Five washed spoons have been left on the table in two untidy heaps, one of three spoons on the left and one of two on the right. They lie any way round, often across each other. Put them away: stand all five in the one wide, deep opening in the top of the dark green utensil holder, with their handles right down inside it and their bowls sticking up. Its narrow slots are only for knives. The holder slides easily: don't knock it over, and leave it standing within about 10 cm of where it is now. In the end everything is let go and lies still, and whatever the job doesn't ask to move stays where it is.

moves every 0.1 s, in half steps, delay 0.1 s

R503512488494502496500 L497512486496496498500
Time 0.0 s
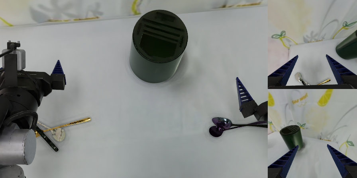C579 R577695299465525590593499536104e617648175 L441701310505560580600501493103e439693202

R507526476488504493500 L497522474490494497500
R513550449477506487500 L493544446479488489500e475496475
R520568429467508482500 L490558424471480485500e468494466
R522574419463506480500 L487568411465476486500
R522574417465502480500 L489566408463474484500
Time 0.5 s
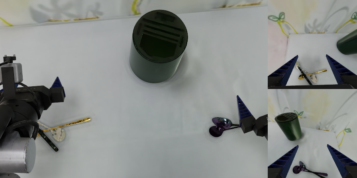C579 R580708287474546585595496532104e616644171 L439711297501573568599492507103e436693197

R522574417463500482500 L487564411465476484500e480494469
R520574415461500484500 L486560415469478486500e466488462
R513552439471500489500 L489544440480488493500
R508534460482500493500 L496524468490494497500
R503516480490500497500 L499510486496496498500e478492491
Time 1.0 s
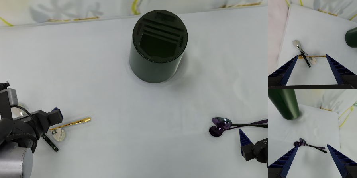C579 R586724269483572567594492533104e618637171 L436725277500588548595485527103e433691190

R500506492 L500504494e476492495
hold
hold
hold
L498510498498496498460
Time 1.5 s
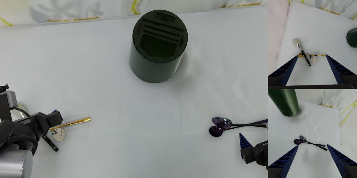C579 R586726267484574565594492533104e618636171 L436726276500588547595485529103e431690188

L494518498498490496460
L472540497495474488460e483492485
L452556500495462482472e477490483
L434552501491460482485
L434540505489460481495
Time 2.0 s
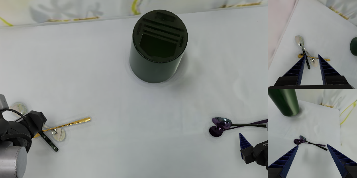C579 R586726267484574565594492533104e618636171 L429734276499590544585477548045e429689187

L458532510493474488500
L484532505498490496500e482494499
L496518502e482492493
L498510494
hold
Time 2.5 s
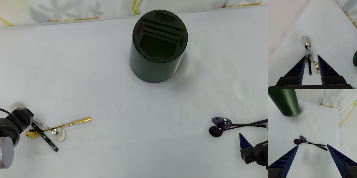C579 R586726267484574565594492533104e618636171 L422741278499591541575473561043e427689189

hold
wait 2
R496508504501494490460 L494526498485490519481
R492518506503490482460 L486548497470480540481
R480530509500482466460 L506546506483492523490
R476542509497472450472 L510542507e492498508
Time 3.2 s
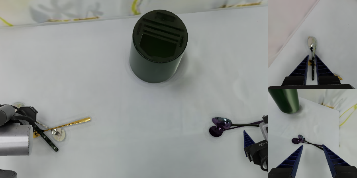C579 R586729267489576564590480539064e617642172 L420747277481594529572493569025e429690195

R467534512493466450485 L498530498e482494497
R470530508485464451495 L498514496
R476518509480460453500 L500504498500500500476
R480512509476458455500 L498502498500498500476
R486502509472456459500 L498502500500498500486
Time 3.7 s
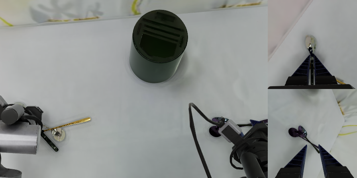C579 R581737269508585553555452569042e615661187 L420752277481594529572494569015e427690195

R490500506466456462500 L498502500498500500486e486494503
R497500512466458466500 L500488500500500500486e482494505
R497504514466460470500 L504474500
R499514512477472479500 L521448513508504498490
R497526510486484491500 L535428524514508495490
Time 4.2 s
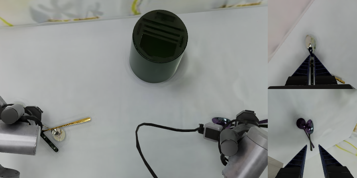C579 R580738270520593530509467594042e614669212 L422749277481594529572493569015e426689196

R498520502492494496500 L554418537522512493490
R498506502e505492516 L568418545528516493490
R498500500e509488514 L582422546530522492490
L586426546530524492490
L586426544532526492490e498498500
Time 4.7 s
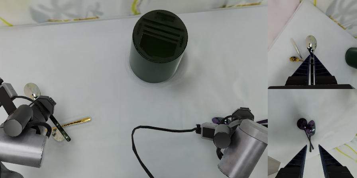C579 R580741270522594526504472596042e614669217 L438729287492586550580476554015e427690196

L586426544534526494490e496498500
L584426540534528498490
L586426540534530500490
Re507488514 L584426540534530502490
Re509486516 L584424538536530502490
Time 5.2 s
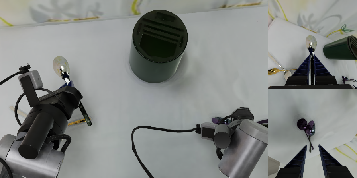C579 R579741271522594527504472596042e614669217 L461710298511567573589461522015e427690196

L584422536538530504490
L584422534538530506490
L565440527530522506490
L545458520522516505490
Re507488514 L522480509510508501490
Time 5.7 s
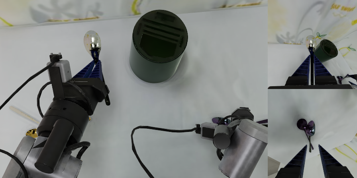C579 R579741271522594527504472596042e614667219 L480693307528543586592464488015e427690199

Re507490512 L506494502
hold
hold
hold
hold
R502522498480502499478 L516484507504502502490
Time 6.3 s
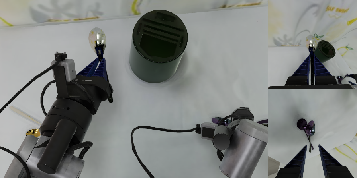C579 R579741271522594527504472596042e615666221 L482691307530541586592465485015e427690201

R502544496460502498478 L535470514508506502490
R504544510476502497488 L565448521526518507490
R506542510e491502520 L586436528543528512490
R502530498e501494512 L597434527551534513490
R504512498 L593438527555532515490
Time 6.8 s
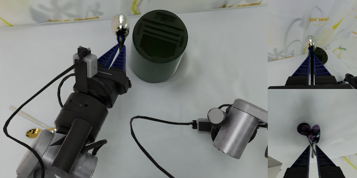C579 R579751270522597509504489599020e611669227 L497679312541521589590476464015e429690207

R502504500500502500480 L593440527557530515490
R502502502500502500480 L595442527559530513490
R502502502500500500490 L577484524547524510490
R502502500500500500490e507488514 L559526521534516508490
R500486502500500500490e509480518 L529566513514508505490
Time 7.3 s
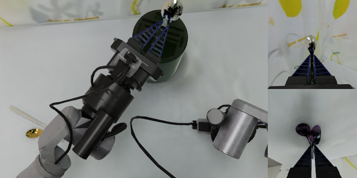C579 R579752270522597509505489599011e611668228 L520666319562484577578511438015e431689216

R498472502500500500490 L508584506
R485446515506508504490 L498586502
R473424525510514505490 L496576504
R454412544517520513490e500474542 L496568504
R441410555521526519490e497470552 L496564504
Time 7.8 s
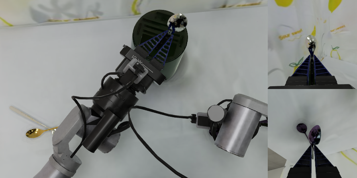C579 R575740273519597512513486598011e612664233 L523684319565482574576514437015e438692213

R439408563523528523490 L496556504
R435410563521530527490 L494550504
R435410563521532529490e494472540 L496540502
R437408563524530533490e500460540 L496534502
R441408565524528535490 L496518502500498500517
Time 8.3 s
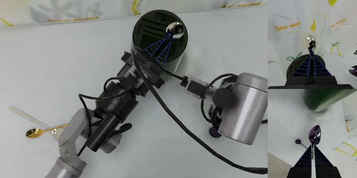C579 R558717288501596527545475586011e610658243 L524696320565483574576514437015e443693211

R439408563524528539490 L494508502500498500517
R437406561524526541490e507468516 L496502500500500500512
R439406557522526543490e511464513 L496504500
R458426544520518533490 L483506487
R469448530515512525490 L471508473498498500500
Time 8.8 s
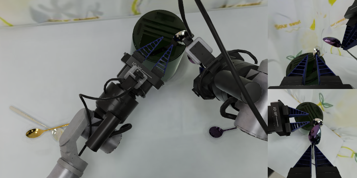C579 R542694303477585548573482566011e611652247 L523697320565483574576514437030e443693209

R487476515507506512490 L445514447492494496500
R494492504e506484504 L424518428486492491500e444494413
Re508480504 L408522423475486485512e447486395
L406520423469482482512
L396520431463476474507
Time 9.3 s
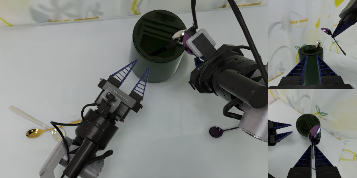C579 R539689306473580553576484563011e612650247 L505702304557489581582499443038e434691190

L391524437458470470500
L391528443454466468500
L393532449450464466500
Re506486500 L402532457452462464500
Re508484500 L406536461452460464500
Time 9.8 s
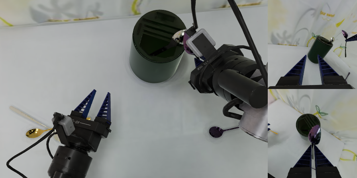C579 R539689306473580553576485563010e612650247 L478710289531514594587456478042e436682163

L412540466452458466500
L418538470454458468500
L424540472452456470500
Re504494500 L455522484473474485500e534504504
Re504494500 L486498499496492498500e486500501
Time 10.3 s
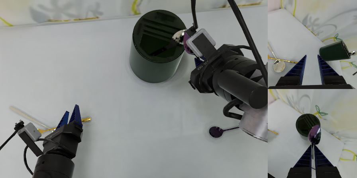C579 R540689306473580553576485563010e613648248 L458721281505548587569435532042e453679155

L473518489479482489500
Re502498498 L475518489479482487500e505512514
Re502498498 L486498501498494496500e480504505
L476518491480482491500
Re502498498 L478520491479480489500e503518526
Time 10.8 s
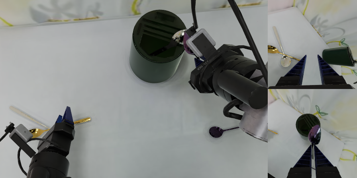C579 R540689306473580553576485563010e613647248 L453724279498560580559436549042e452681157

L468514494477472487500e496526542
Re502500498 L477518489480482491500e488520533
L470514498477472489500
L455534482459456484500
L455532486457448484500e477542609
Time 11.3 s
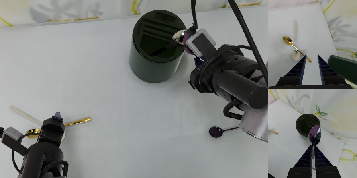C579 R540689306473580553576485563010e613647248 L445731275488579560534446577042e454687169

L455532488457448488500e468534614
L459536488460448494500
L461538488464446498500
L482534493476464497500e479504559
L490526499488484501500e469500526
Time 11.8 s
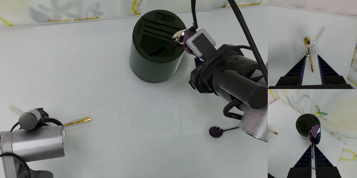C579 R540689306473580553576485563010e613647248 L435741270476595519487477596042e451694195

L494516498496496502500
L500506500
L500502498
hold
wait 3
L498504498498500498475
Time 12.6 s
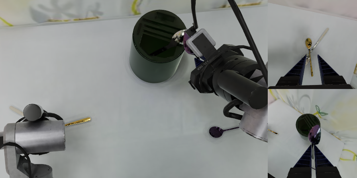C579 R540689306473580553576485563010e613647248 L434743270475596515483480596042e447694198

L498508498494500496475
L496510498494498498486e467496514
L498510500494498498500e457496512
L498510498494502498500
L498508500496500498500
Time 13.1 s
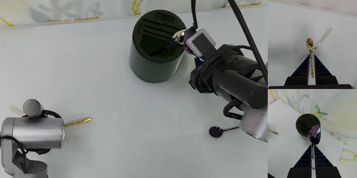C579 R540689306473580553576485563010e613647248 L434746269477597511482485597017e442694200

L498510498494500498500e469494512
L498510498494500498500e457492514
L496508498
L498508500494500498500
L500510500494500498500e467490518
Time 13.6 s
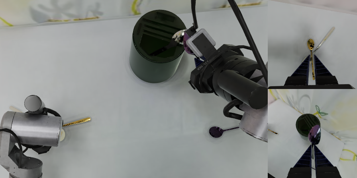C579 R540689306473580553576485563010e613647248 L434748269479598506481490598017e436693202

L496508500494500500500
L500510500
L498510500
L500510500e472492501
L500512498e468490504
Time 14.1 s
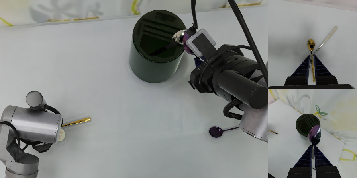C579 R540689306473580553576485563010e613647248 L434751268480598503481493598017e432691204

L496510502
L500510502
L500508502
L500508500e482492503
L500508500e478492503
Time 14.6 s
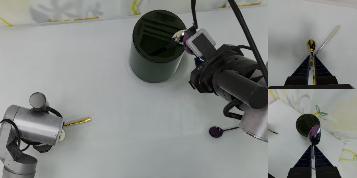C579 R540689306473580553576485563010e613647248 L434753268480598503481493598017e428690204

L498508502
L500500500
L500500500
hold
hold
